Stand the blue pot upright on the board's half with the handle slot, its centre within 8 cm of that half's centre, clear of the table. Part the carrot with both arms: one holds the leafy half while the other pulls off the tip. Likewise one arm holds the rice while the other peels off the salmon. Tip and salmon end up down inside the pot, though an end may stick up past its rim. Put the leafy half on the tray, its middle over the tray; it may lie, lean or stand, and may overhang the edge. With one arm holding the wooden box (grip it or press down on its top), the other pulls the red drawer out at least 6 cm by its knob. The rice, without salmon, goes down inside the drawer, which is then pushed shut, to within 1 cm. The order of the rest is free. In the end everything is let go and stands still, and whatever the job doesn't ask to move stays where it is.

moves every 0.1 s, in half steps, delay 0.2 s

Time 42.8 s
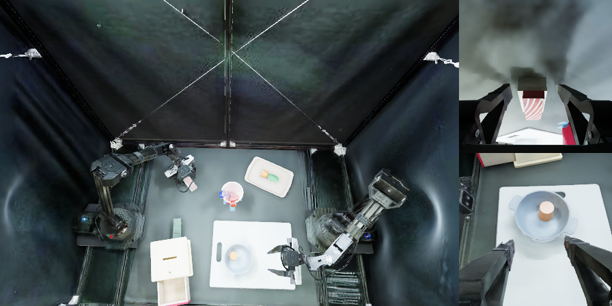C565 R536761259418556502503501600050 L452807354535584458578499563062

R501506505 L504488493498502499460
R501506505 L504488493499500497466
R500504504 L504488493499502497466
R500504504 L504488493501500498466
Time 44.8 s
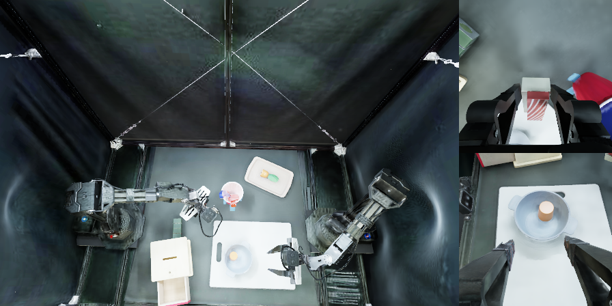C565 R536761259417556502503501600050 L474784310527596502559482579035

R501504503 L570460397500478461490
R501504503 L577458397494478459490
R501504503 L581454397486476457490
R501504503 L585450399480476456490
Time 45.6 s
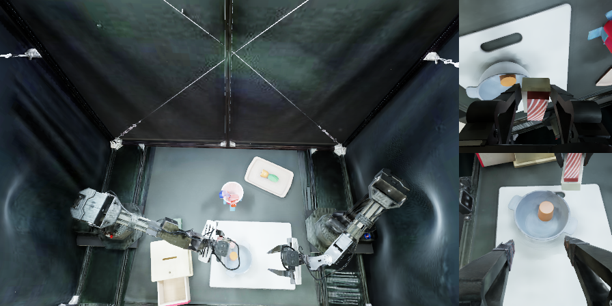C565 R536761259417556502503501600050 L498778276561579506517479596035

R500504504 L586462425467486469490
R500504504 L578476439475490476490
R501504503 L557480462487496483490
R501504503 L539480477494500487490
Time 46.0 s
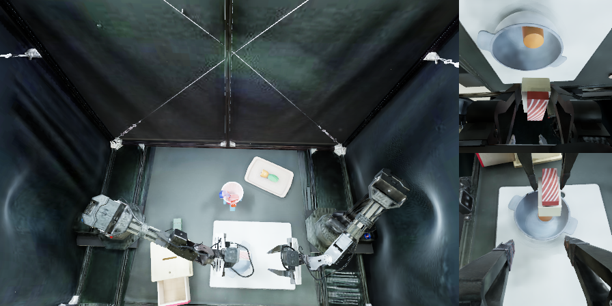C565 R536761259417556502503501600050 L512777264572569500502498600035

R501504503 L524474486499502490490
R501504503 L515466490498502492490
R501504503 L512460491496502491490
R501504503 L510460492496500491490
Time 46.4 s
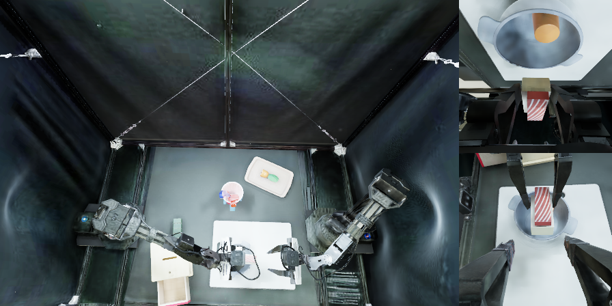C565 R536761259417556502503501600050 L516780262573568499502499600035

R501504503 L509462493498500492490
R501504503 L509462493498500492490
R501504503 L509462493498500492490
R501504503 L509464493498500492490
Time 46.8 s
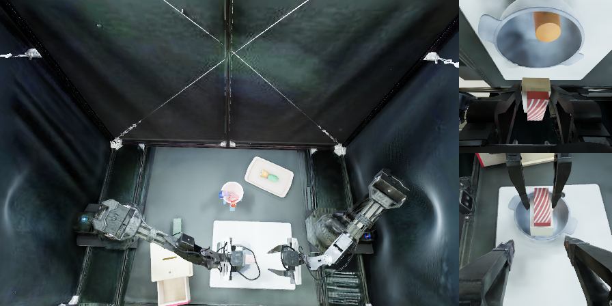C565 R536761259417556502503501600050 L516780262573568499502499600035

R501504503 L510462492498502492490
R501504503 L509462493497500494490
R501504503 L510460492498500492490
R501504503 L509460493498500492490
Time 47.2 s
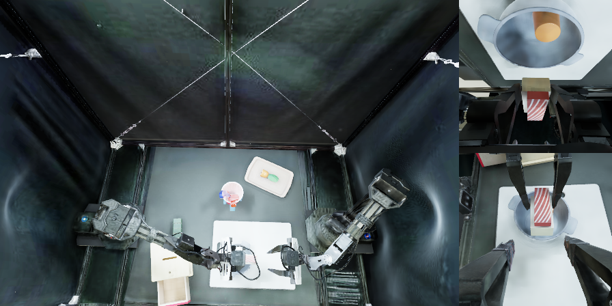C565 R536761259417556502503501600050 L516780262573568499502499600035

R501504503 L509460493498502492490
L508462491498502492490
L509460493498500492490
L509460493498500492490
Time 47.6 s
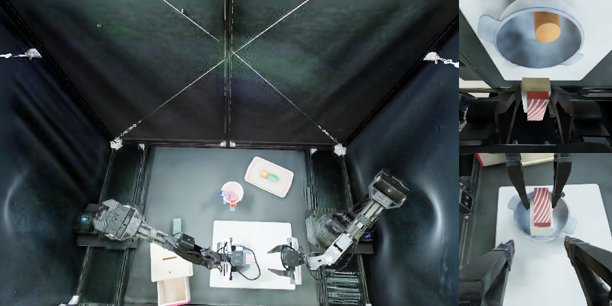C565 R536761259418557502503501600050 L516780262573568499502499600035

L509460493498500492490
L510460492498502492490
L510460492498502492490
L510460492496500491490
L510460492496500491490
L510460492498502492490
L507462492498502492490
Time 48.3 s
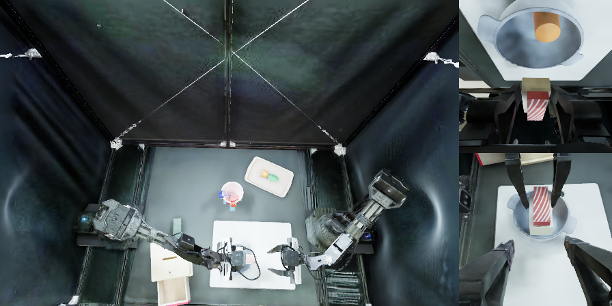C565 R536762259418557502503500600050 L516780262573568499502499600035

L509462493498502492490
L509460493498500492490
L509460493498500492490
L509460493498500492490
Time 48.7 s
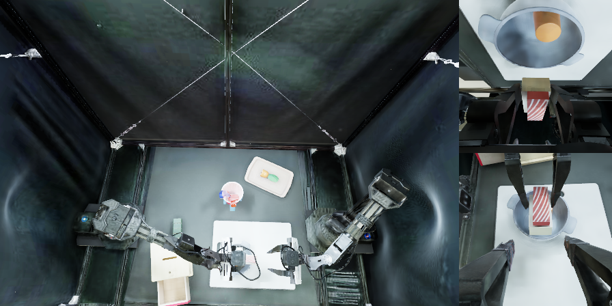C565 R536762259418557502503500600050 L516780262573568499502499600035

L509462493498500492490
L509462493498502492490
R492506502 L508462491498502492490
R484512504502502501500 L509462493498500492490
R466522510503506502500 L509460493498500492490
R453532512506506501500 L507462492498500492490
R447530511504506500500 L510460492496502491490
R448526509 L508462491498502492490
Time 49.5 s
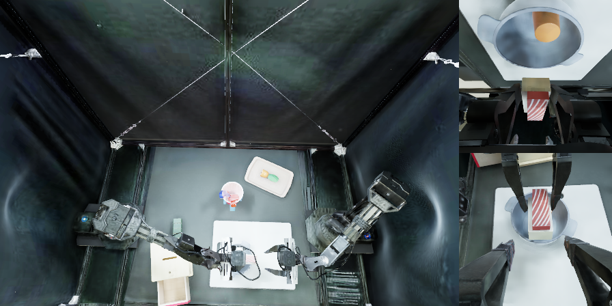C565 R532766260418556505505499600050 L516780262573568500502499600035

R452514502 L507462492498500492490
R458510501 L506462494498500492490
R466502499 L507462492498500492490
R475498499 L507464492497502494490
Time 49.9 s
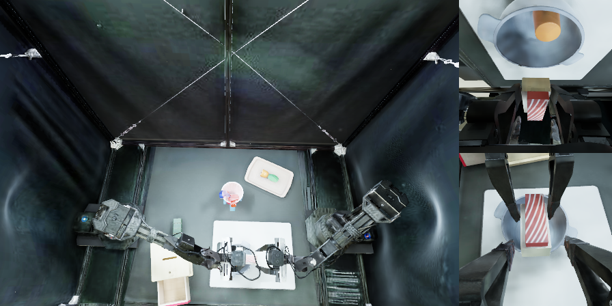C565 R525772262418557507507497600050 L516780262573568499502499600035

R482492499 L508462491497502494490
R488490497 L507462492498500492490
R489488498 L509460493498500492490
R491488499 L509462493498500492490
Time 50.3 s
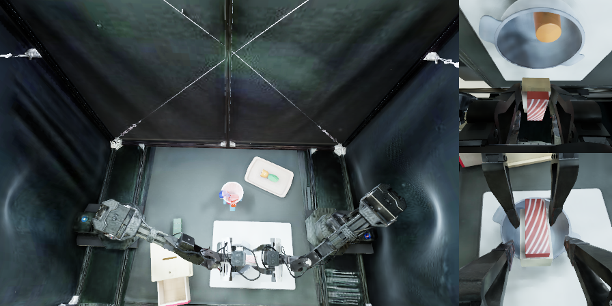C565 R523773262418557507506497600050 L516780262573568499502499600035

R491488499 L509462493498500492490
R492488498 L510462492498502492490
R491488499 L507462492498500492490
R491488499 L507462492496500491490
R492488498 L507460492498502492490
R492488498 L507464492498502492490
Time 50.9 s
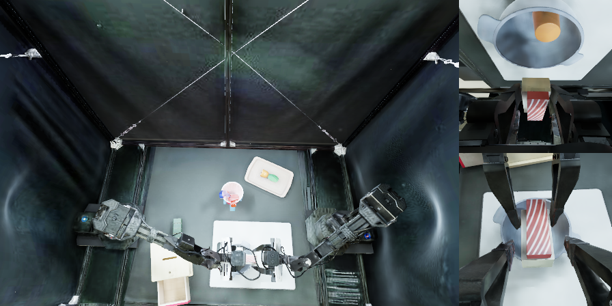C565 R523773262418557507506497600050 L516780262573568500502499600035

R492488498 L507464492498500492490
R492488498 L506464494497500494490
R492488498 L507462492497502494490
R492488498 L507462492498502492490
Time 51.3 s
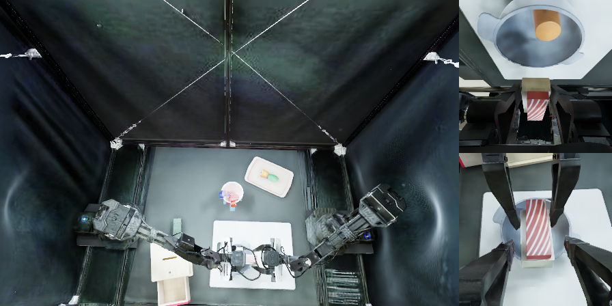C565 R523773262418557507506497600050 L516780262573568499502499600035

R492488498 L508462495498500492490
R494490499 L508462495498500492490
R496494502 L509462496498500492490
R497496501 L509462493498500492490
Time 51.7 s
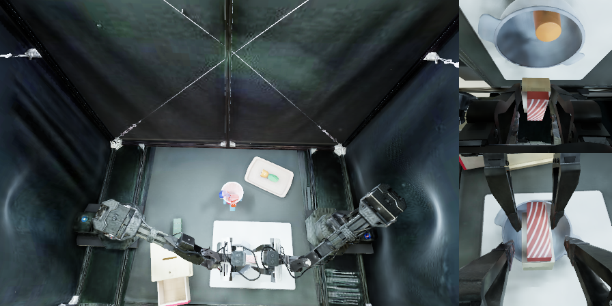C565 R522772261418556507506497600050 L516780262573568499502499600035

L509462493498500492490
L506462494498500492490
L507462492497500494490
L507464492497500494490
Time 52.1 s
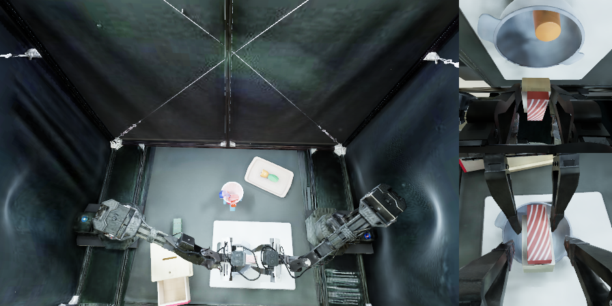C565 R522772262418556507507498600050 L516780262573568499502499600035

L507462492498500492490
L509462493498500492490
L507462492498502492490
L507462492498502492490
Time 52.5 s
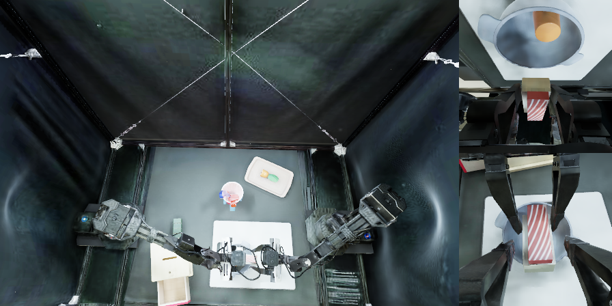C565 R522771262418556507507498600050 L516780262573568499502499600035

R500500500502500501460 L507462492498500492490
R500500500502500501460 L507462492498500492490
R502500501502500501463 L507462492498502492490
R500500500502500501479 L507462492497502494490
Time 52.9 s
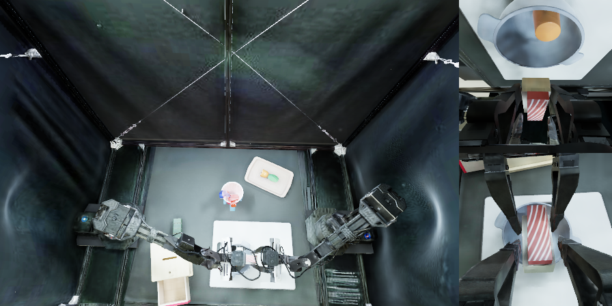C565 R521771262417556507507498600022 L516780262573568500502499600035

R500500500502500501479 L507462492497502494490
R501502498500500500479 L509462493498500492490
R501498498 L508462491496500491490
R501494498502500497490 L507460492496500491490
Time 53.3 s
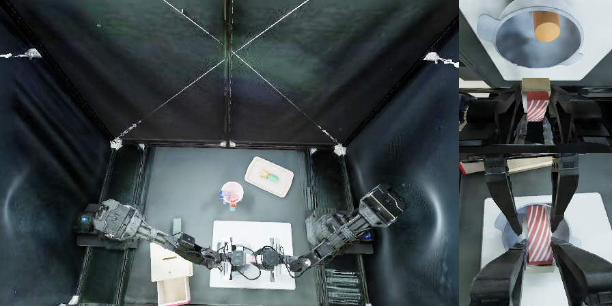C565 R521771262417556507508498600022 L516780262573568499502499600035

R501484498501500494490 L507462492498500492490
R501476498501500491490 L507462492498502492490
R503468499498500492490 L506464494497500494490
R504460498496500491490 L504466493497500494490
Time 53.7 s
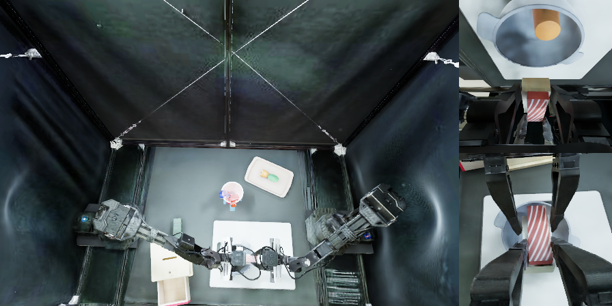C565 R522770262420559508507496600022 L517779262574568499502499600035

R518462497496502491490 L504464493497500494490
R529462498497502489490 L504464493498502492490
R543468493498500492490 L504466493500502493490
R555474486 L504466493500502493490
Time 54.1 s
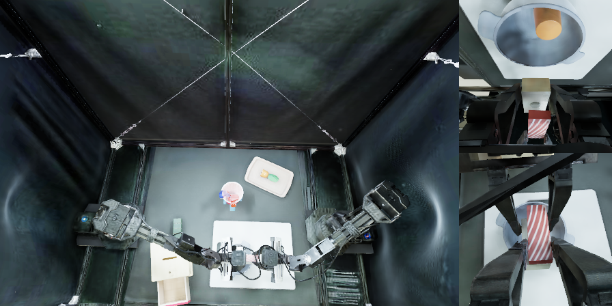C565 R524764263424564509509497600022 L517779262574568499502500600035

R549484484 L504466493497500494490
R541494489 L504464493497500494490
R525504496 L504464493498500492490
R515510497 L504464493500500493490
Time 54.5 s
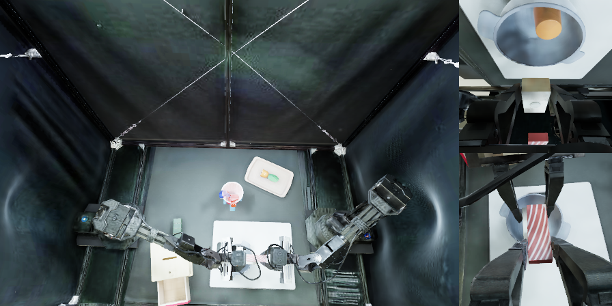C565 R531758261424565508509499600022 L517779262574568499502500600035

R508512498 L504464493500502493490
R508512498 L504466493497502494490
R506510497 L504464493497502494490
R508512498 L506464494497500494490
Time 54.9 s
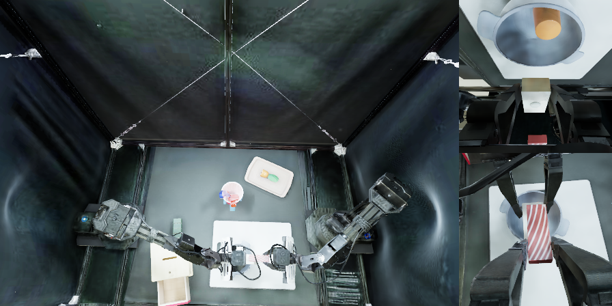C565 R532758261424565508509499600022 L516779262574568499502499600035

R506510497 L505464496498500492490
R506512497 L505466496500500493490
R508512495 L505464496500500493490
R508512495 L506464494500502493490
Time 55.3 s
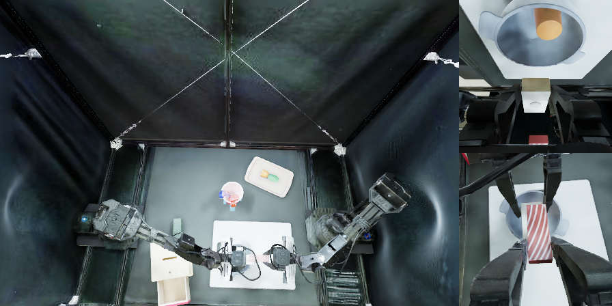C565 R532758261424565508509499600022 L517779262574568499502499600035

R506512497 L504464493497502494490
R506512497 L504464493497500494490
R506512497 L506464494498500492490
R506512497 L506464494498500492490
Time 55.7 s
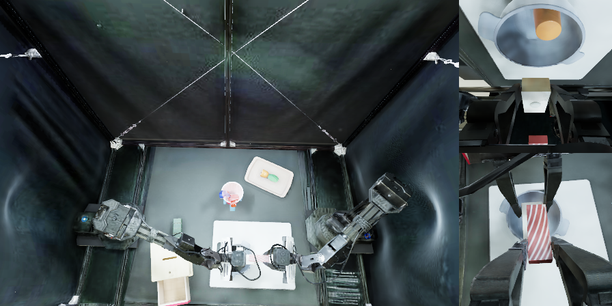C565 R532758261424565508509498600022 L516779262573568499502499600035

R506512497 L506464494498502492490
R506512497 L504464493497502494490
R506512497 L504464493497500494490
R506510497 L505464496497500494490
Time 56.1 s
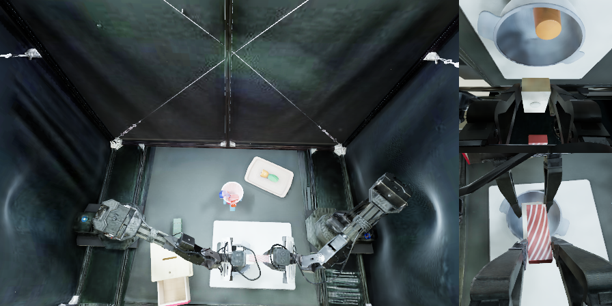C565 R532758261424565508509498600022 L516779262574568499502499600035

R506512497 L505464496498500492490
R506512497 L505464496498500492490
R506512497 L506466494498500492490
R506512497 L506464494500502493490
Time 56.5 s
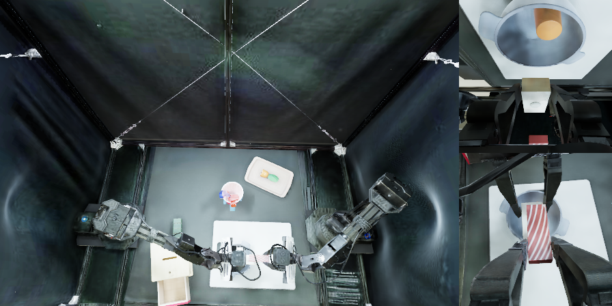C565 R532758261424565508509498600022 L516779262574568499502499600035

R506512497 L504468493499502495490
R505508496 L504466493497500494490
R502504497 L503466495497500494490
R501504498 L506464494498500492490
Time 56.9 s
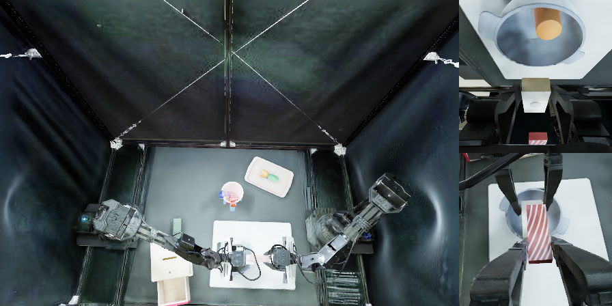C565 R533759261424565508508498600022 L516779262574568499502499600035

R502504501 L506464494498500492490
L506464494498502492490
L504466493499502495490
L503468495499500495490
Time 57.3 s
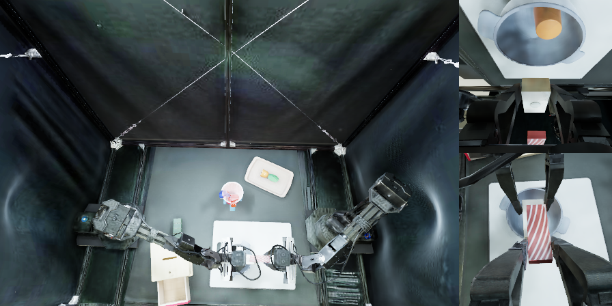C565 R533759261424565507508498600022 L517779262574567499502499600035

L505464496497500494490
L506464494498500492490
L506464494498500492490
L506464494498502492490
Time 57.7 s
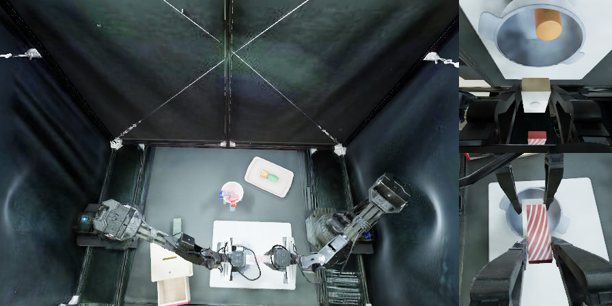C565 R533759261425565508508498600022 L516779262573568499502499600035

L504464493497502494490
L503466495497500494490
L505466496500500493490
L505464496500500493490
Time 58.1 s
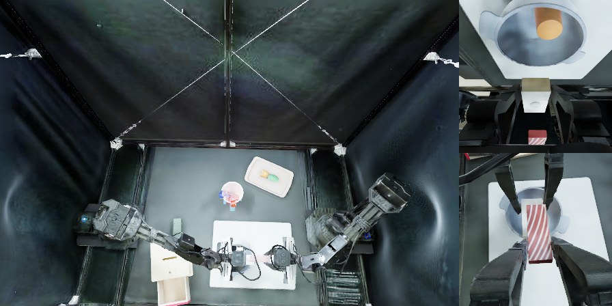C565 R533759261425565508508498600022 L516779262574568499502500600035

L505464496500500493490
L504466493497500494490
L504464493497500494490
L505464491497502494490
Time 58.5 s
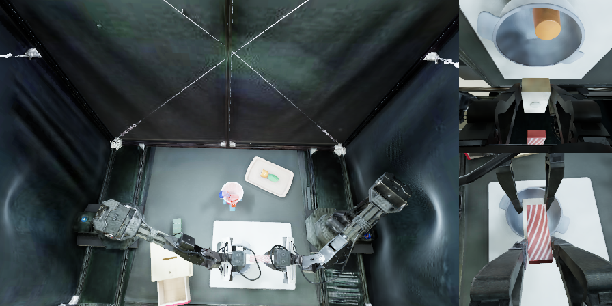C565 R533759261425565508508498600022 L516779262574568499502499600035

L490458482489492496490
L476448474480482498490
L444432446462464505490
L415420427446448513490
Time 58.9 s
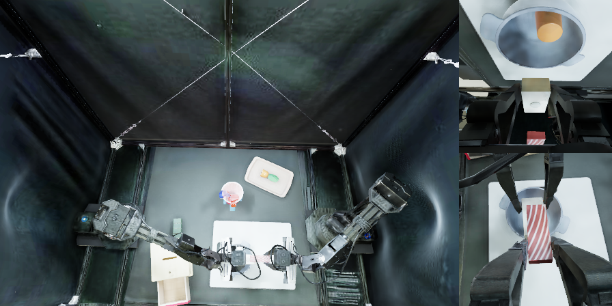C565 R533759261425565507508498600022 L515780261572569500496503600035

R497506501501498494490 L395420415439436520490
R493508500503494490490 L385424412436432525490
R481518501502488480490 L382426412438428531490
R471520502501486475490 L382424412439428533490
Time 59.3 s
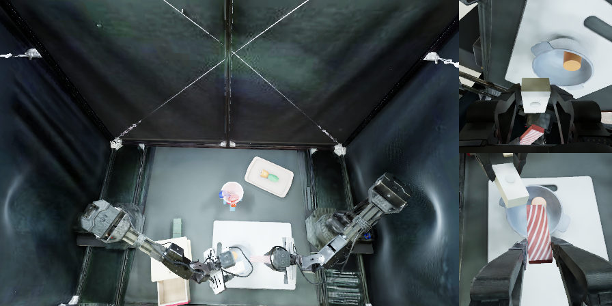C565 R533761261427568507504495600022 L498774249560580502456530585035

R464524502500482472490 L375430420445426538490
R462524501496478475490 L368434425450424542490
R461524500492476479490 L361446437462426549490
R461524500490476482490 L356454448469426553490
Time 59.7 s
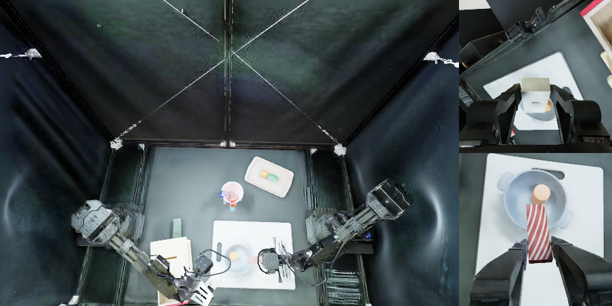C565 R529768261439580501488490599022 L475769235537593499415534541035

R459522499487476487490 L367480461481436552490
R458522496485476494490 L380500471490444548490
R457520498485478498490 L419530485496466530490
R459522499485476503490 L446560496501482519490
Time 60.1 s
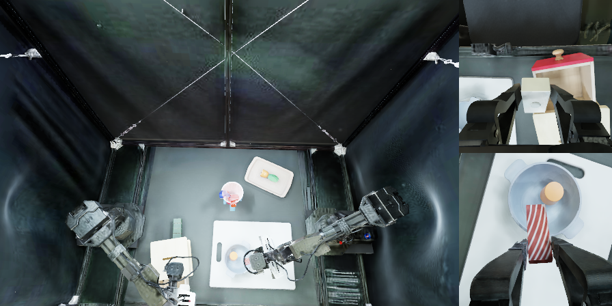C565 R524774262450586488467494594022 L452769228505600497400505497035

R459528499487482506490 L474560517500492507490
R461536503489488507490 L487548530
R471548502492496505490 L496542535
R481560505494502503490 L501542538
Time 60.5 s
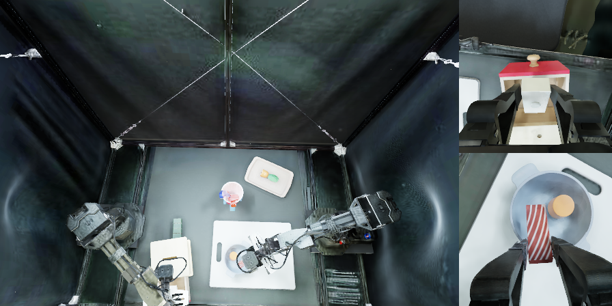C565 R518781261452584476452497587022 L445781229497600498401496490035

R491556504495506501490 L501546531
R494550506496508500490 L500550521498498499490
R496532507496506500490 L498538511
R496520507497506501490 L499524509
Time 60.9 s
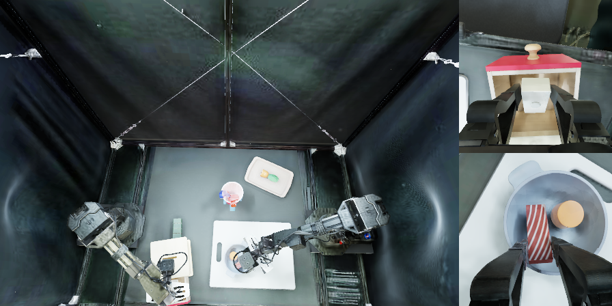C565 R517792261452584474451498587022 L444791234497600498401497489035

R496508507497506501490 L500506507
R496500507497506501490 L500498507
R496496507497504501514 L501492505501498498514
R498496508497504501512 L501492505501498498506
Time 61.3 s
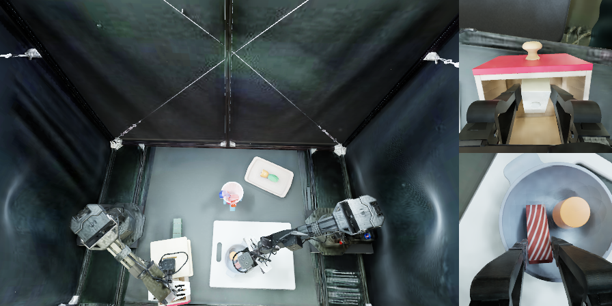C565 R516795261452584474451499587022 L444795234497600498401496489035

R499496506497504501510 L500490504
R499496506 L501488503
R499496506 L501488503
R499496506 L500490504
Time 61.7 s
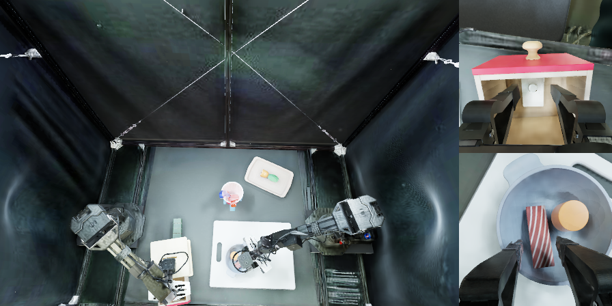C565 R516795261452584474451499587033 L444796234497600498401496489041

R499496506 L501488503
R500484507 L502466501
R502472508 L504444500498498496500
R507442511 L507402488494498494500
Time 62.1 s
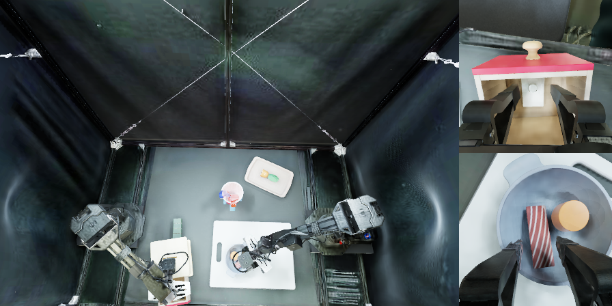C565 R517795261452584474451499587033 L444796235496600499401496489041

R508416514498504503500 L510368476493500491500
R518392520497504505500 L511378442501500494487
R526380527499504506500 L509404413511500497487
R536370533499504506500 L509454389519500499484
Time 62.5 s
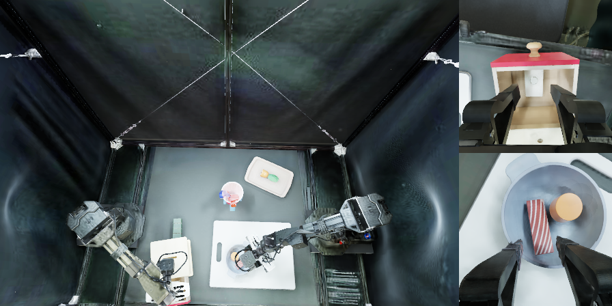C565 R521786262454585474451500587033 L446781231497600499401497488035

R546370536497504505500 L511490383523498500491
R540394531497504505500 L509528413526498499487
R527420525497506505500 L507550441526498499491
R511452513495506504500 L505558484523498497494
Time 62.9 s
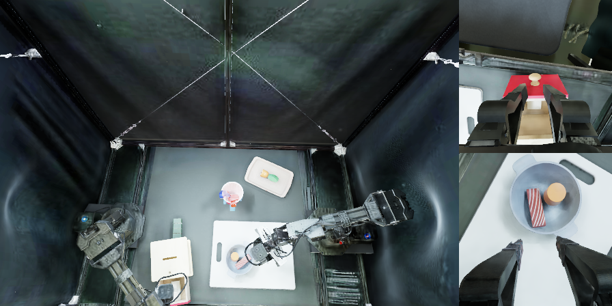C565 R528769267454585475450499587033 L447780215495599512401496487018

R499468506495504504500 L502558513520496498500
R494480503495504504500 L498532547512496495500
R492482502497504505500 L493512575506498497500
R490482501497504505500 L492488593
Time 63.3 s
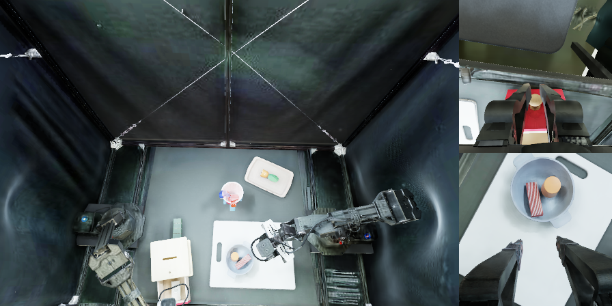C565 R532763269454585475451499587033 L447795214493596528401497486010

R490482501497504505500 L499470601497496494500
R491482499495504504500 L499470597497496494500
R491482499495504504500 L497476589497498494500
R491482499495504504500 L495478571
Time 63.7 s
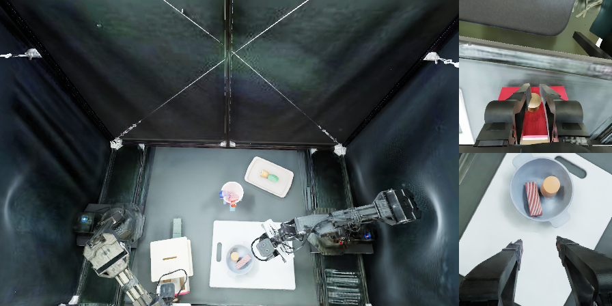C565 R532763269453585475451498587033 L445797229493595529401498485010

R491482499495504504500 L496480558
R491482499495504504500 L499478548
R491482499495504504500 L498480543
R491482499495504504500 L501480533
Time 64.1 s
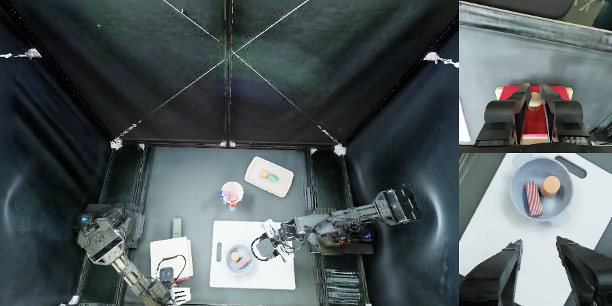C565 R532763269453585475451499587033 L443797239494596528401498485010

R492486502497504505500 L501482526
R494488503 L502480517
R492488502 L503480511
R495490501 L505474496
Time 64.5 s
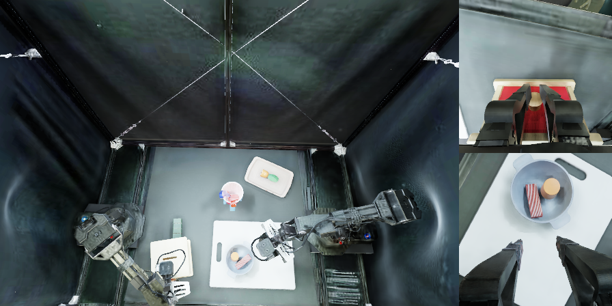C565 R531762269452584475451499587033 L443797242495596528401499485010

R495490501 L505470480501500498500
R495490501 L508440454
R495490501 L508412431
R495490501 L504406438
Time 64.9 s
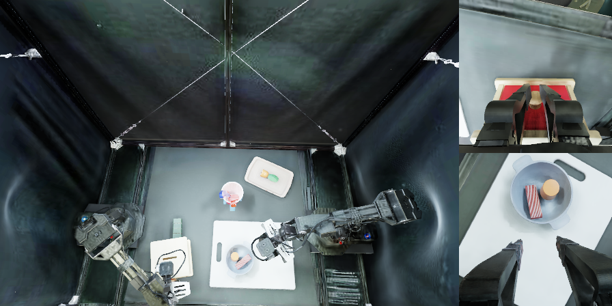C565 R531762269452584475452499588033 L444794240494595529401498484010

R495490501 L503412455
R495490501 L502440478
R495490501 L502462489
R495490501 L500476493
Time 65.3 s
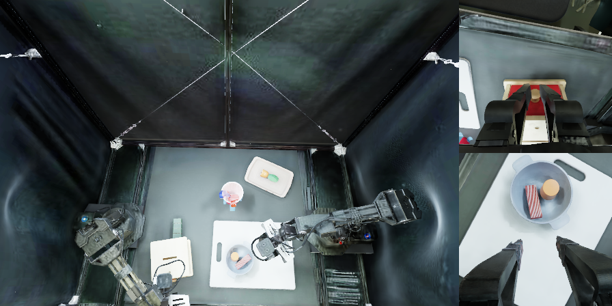C565 R531762269452584475452499588033 L445783232494595529401498485010

R495490501 L501480494
R495490501 L499478495
R495490501 L499478495
R495490501 L499478495
R495490501 L499478495
R495490501 L499478495
R495490501 L499478495
R495490501 L499478495
R495490501 L499478495
R495490501 L499478495
R495490501 L499478495
R495490501 L501478494
R495490501 L500478496
R495490501 L499478495
R497494501 L499478495
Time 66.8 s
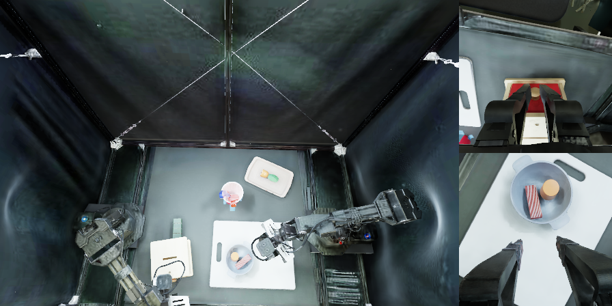C565 R531762269452584475452499588033 L445782232494595529401498485010

R497496501 L500478496
R497496501 L499478495
R497496501 L499478495
R497496501 L500478496
R497496501 L500480496
R497496501 L502482497
R497496501 L503486499
